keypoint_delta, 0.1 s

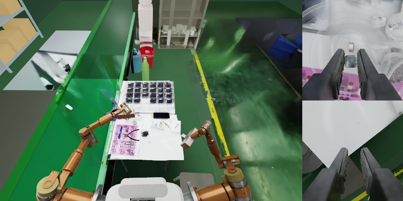R 275 1110 475, -21 96 17, 63 0 78, 12. L -220 1191 735, -2 99 15, 99 0 11, 12. Camera 1234, 1 78 63, 100 -1 0

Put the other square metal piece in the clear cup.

R500500500503500503497500496 L501503499488500500511500503
